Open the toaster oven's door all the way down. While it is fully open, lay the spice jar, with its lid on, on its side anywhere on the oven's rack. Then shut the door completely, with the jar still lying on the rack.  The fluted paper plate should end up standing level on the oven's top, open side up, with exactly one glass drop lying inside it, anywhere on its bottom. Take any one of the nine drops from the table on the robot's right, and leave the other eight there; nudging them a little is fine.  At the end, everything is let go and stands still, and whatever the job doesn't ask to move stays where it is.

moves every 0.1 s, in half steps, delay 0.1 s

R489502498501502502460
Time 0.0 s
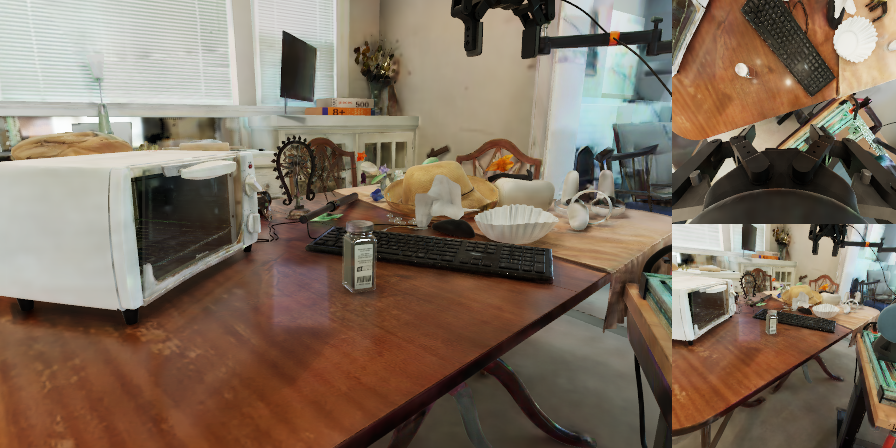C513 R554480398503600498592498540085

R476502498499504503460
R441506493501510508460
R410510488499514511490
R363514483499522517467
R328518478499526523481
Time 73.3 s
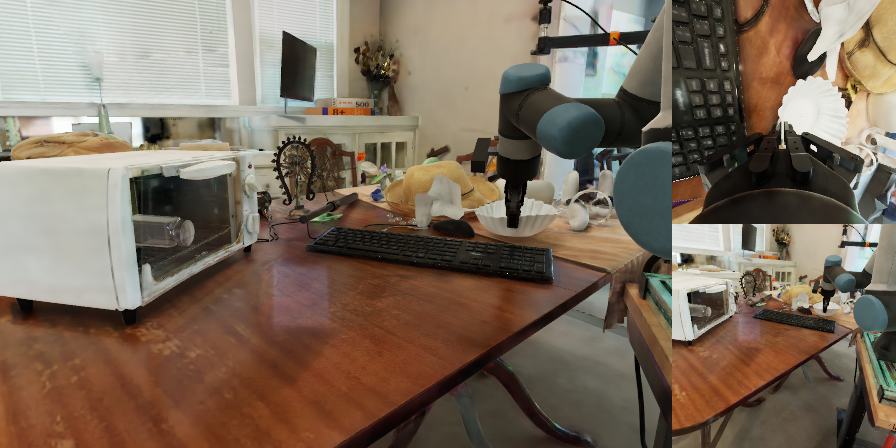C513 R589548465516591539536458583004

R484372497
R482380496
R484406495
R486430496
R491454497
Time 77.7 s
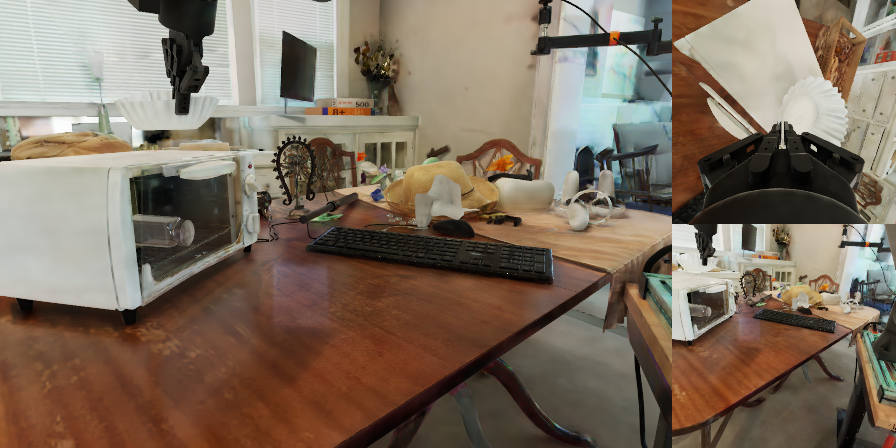C513 R437494422472590532441457569004

R462554488499490498496
R481546494
R491534497
R495524497
R497518499
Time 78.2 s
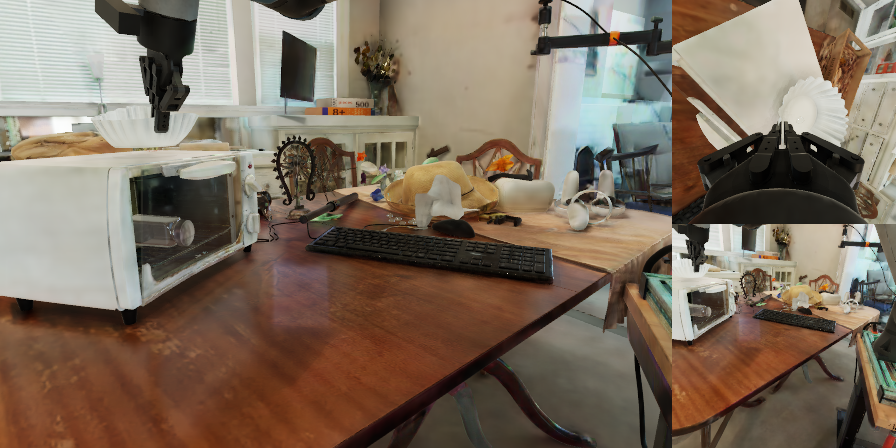C513 R431500420471591531437458565004

R499514498
R499512498
R499508498
hold
hold
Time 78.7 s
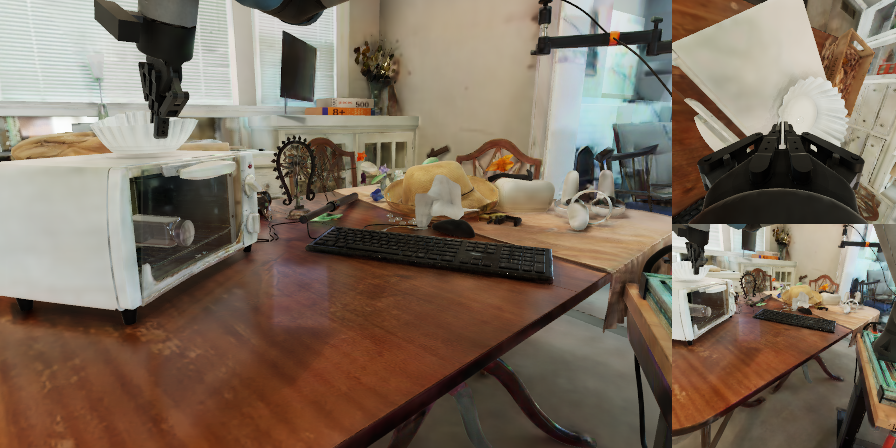C513 R431502420471591530437458565004

hold
hold
hold
hold
hold
hold
hold
R501496502
R501496502
R501496502
R501496502
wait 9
R500500500500500500540
R500500500500500500540
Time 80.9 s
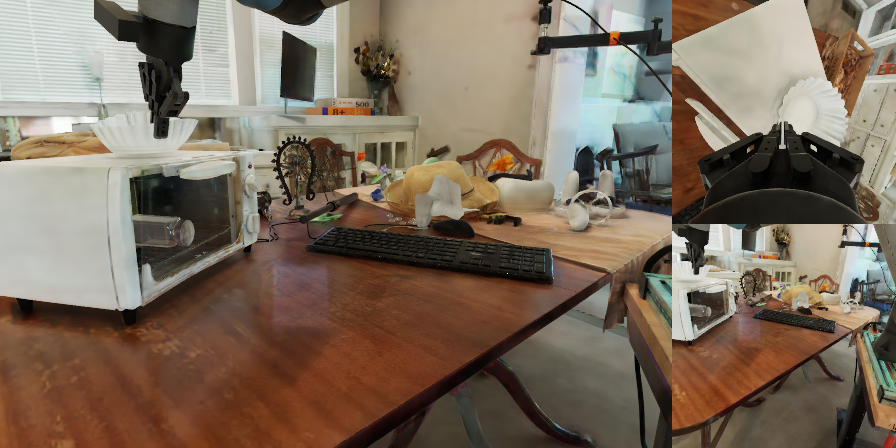C513 R431502420471591530437458565004

R503492497500500500540
R504484494500500500540
R513460487500500500530
R520440478500500500516
R538420468
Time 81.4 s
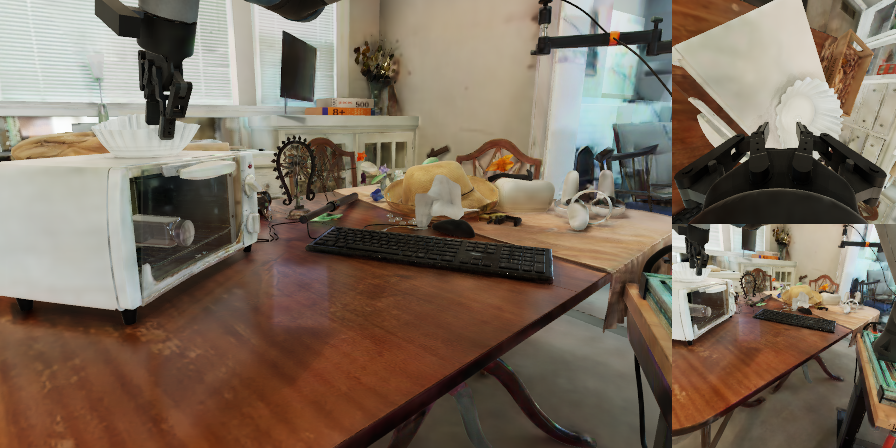C513 R432500419471591530437458565044

R553406457
R568410452
R579420448
R581436452
R576450455
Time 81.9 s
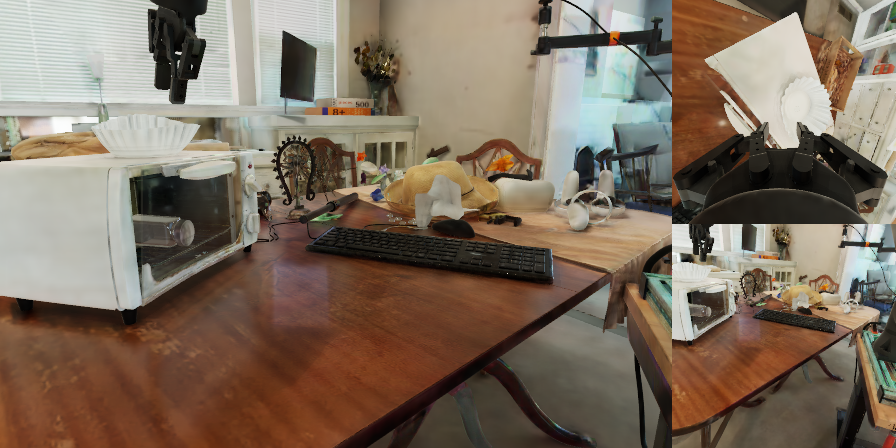C513 R439487414471591531437458565045

R562466464
R547478471
R531490479
R518496485
R511502488
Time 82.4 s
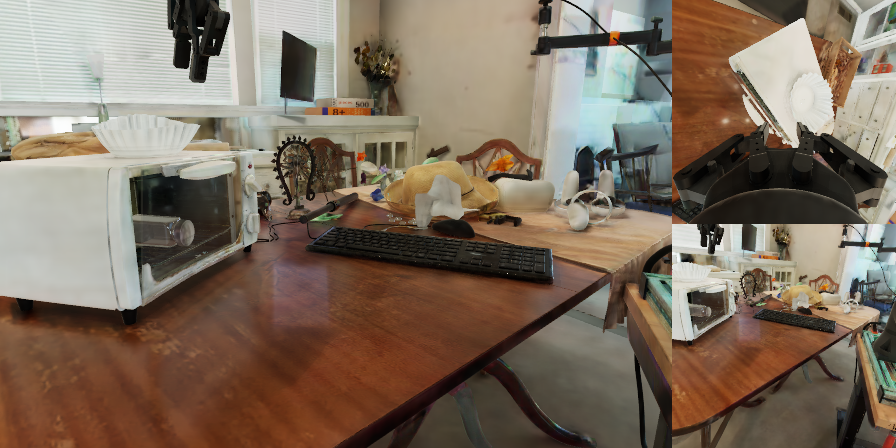C513 R448481410471590531437457565045

R505504490
R503506491
R502506493
R502506493
R501504496
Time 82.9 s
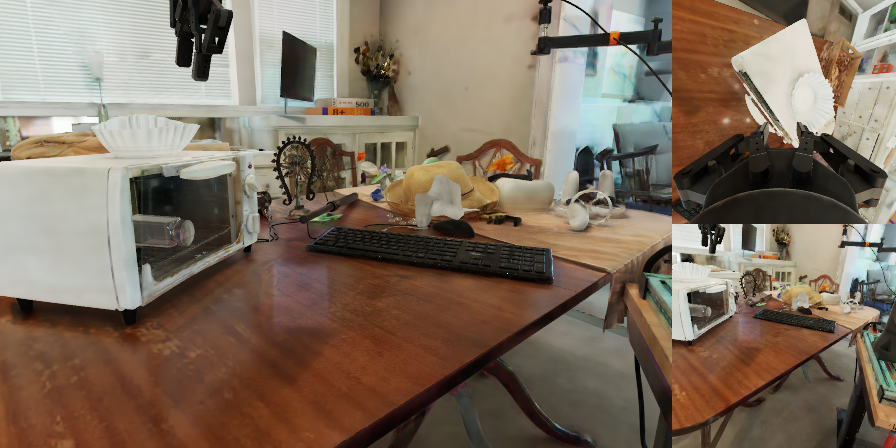C513 R449481409471591531437458565045

hold
hold
hold
hold
hold
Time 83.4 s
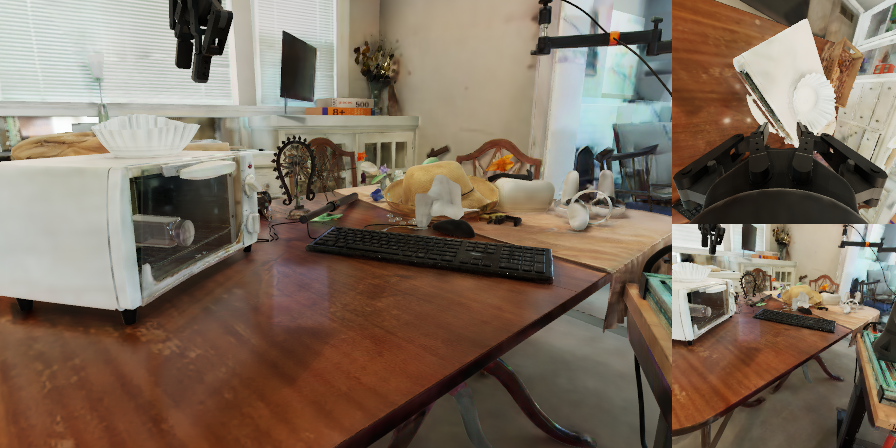C513 R449481409471591530437458565045

hold
hold
hold
hold
hold
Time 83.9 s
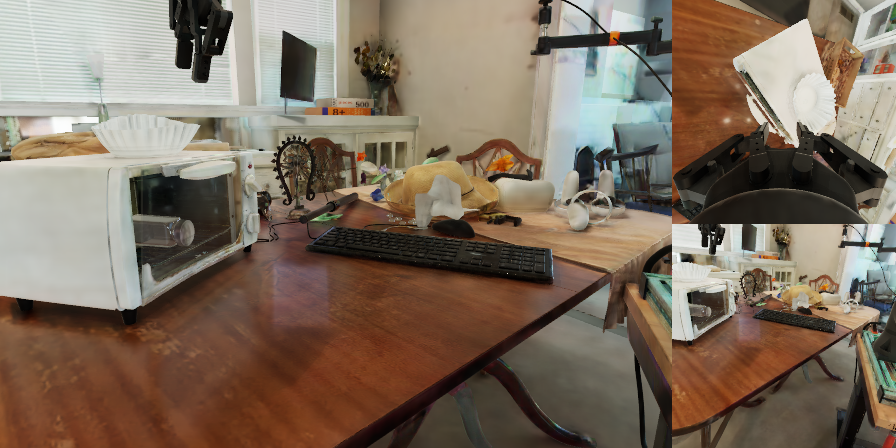C513 R449481409471591530437458565045

hold
hold
hold
hold
hold
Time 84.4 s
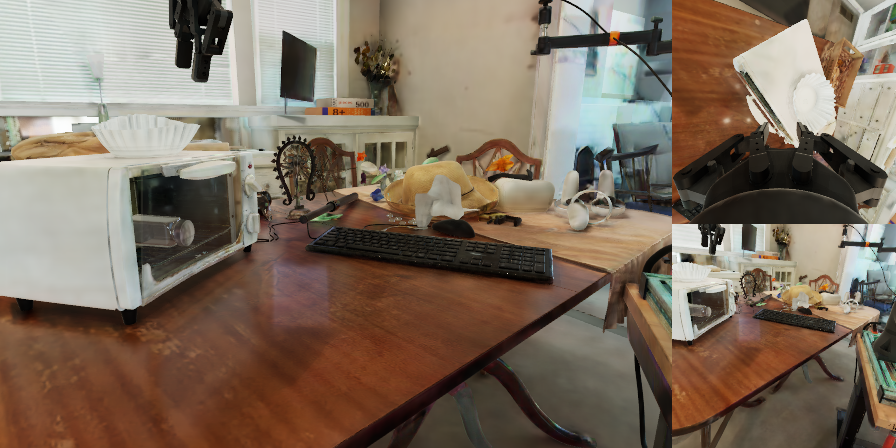C513 R449481409471591530437458565045

done
